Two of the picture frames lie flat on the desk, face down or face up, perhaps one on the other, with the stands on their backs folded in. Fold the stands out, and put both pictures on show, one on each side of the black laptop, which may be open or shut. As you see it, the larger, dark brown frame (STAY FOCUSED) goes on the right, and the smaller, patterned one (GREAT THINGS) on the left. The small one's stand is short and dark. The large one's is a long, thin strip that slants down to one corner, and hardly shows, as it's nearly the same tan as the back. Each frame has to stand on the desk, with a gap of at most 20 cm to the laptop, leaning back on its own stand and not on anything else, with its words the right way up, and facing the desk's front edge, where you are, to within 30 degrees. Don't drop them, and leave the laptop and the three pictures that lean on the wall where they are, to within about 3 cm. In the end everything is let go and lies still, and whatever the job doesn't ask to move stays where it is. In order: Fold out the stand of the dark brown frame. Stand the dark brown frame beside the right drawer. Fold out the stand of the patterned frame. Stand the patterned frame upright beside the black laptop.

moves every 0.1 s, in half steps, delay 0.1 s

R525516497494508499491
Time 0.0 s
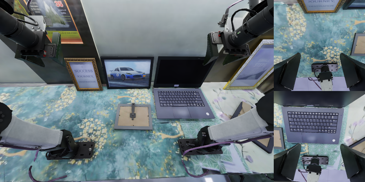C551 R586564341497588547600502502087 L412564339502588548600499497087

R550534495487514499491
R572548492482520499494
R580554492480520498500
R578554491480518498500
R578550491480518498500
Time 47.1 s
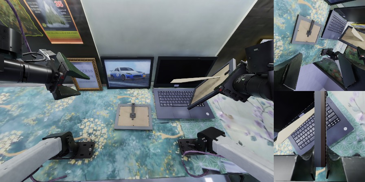C551 R584575312536562569578520441014 L446572317551568553563429530079

R598488485476538450490 L496518495487500502500
R596484484475538452490 L496520495487502502500
R596478484474538454490 L496518495487502502500
R594472487475540457490 L496518495487502502500
R592468490475540459490 L497518493487500502500
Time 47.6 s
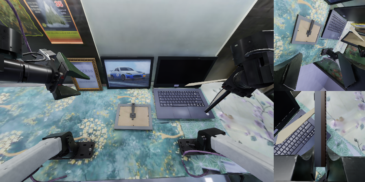C551 R599577313564560548563493423014 L447572316552567553563428529079

R594462496476542462490 L497518493489500503500
R594460499478542463490 L497518493487500502500
R598464504478544468490 L496520495487500502500
R598470508477544472490 L495520497486500503500
R577466500481532477490 L496520495487500502500
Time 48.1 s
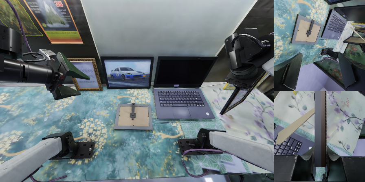C551 R614578318581555518538473412014 L447572316552567553563428529079

R574474501484530481490 L496520495487500502500
R576482502483528485490 L494518494487500502500
R585488507483532490490 L496520495487500502500
R585502507483530494490 L496520495487500502500
R577510507486528496490 L496520495487500502500
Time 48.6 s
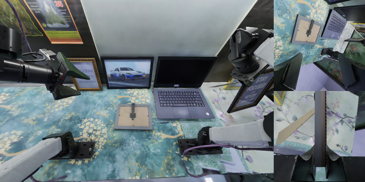C551 R629581324584554497519466408014 L447572316552567553563428529079

R570512505488524497490 L496520495486500503500
R552504499489518498490 L496520495486500503500
R538508495491512499490 L496520495486500503500
R525510489494510499490 L493520496487498502500
R522512487494508499490 L493518496487498502500
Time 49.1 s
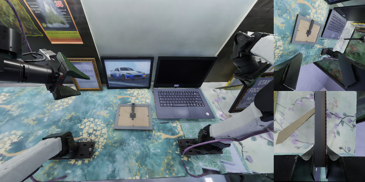C551 R640587328582556486508464407014 L447572316552567553563428529079

R518516485491508499490 L493520496487498502500
R516518482488508500490 L496520495486500503500
R512520477486506501490 L496520495486500503500
R508522475486506501490 L496520495486500503500
R508520475486506501490 L493520496487498502500
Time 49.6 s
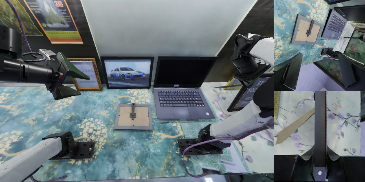C551 R643590330581556485506467406014 L447572316552567553563428529079

R508518475486506501490 L493520496487498502500
R508518475485506502490 L493520496487498502500
R507512474485506502490 L496520495486500503500
R505506473486506501490 L496520495486500503500
R502502471486506501490 L496520495486500503500
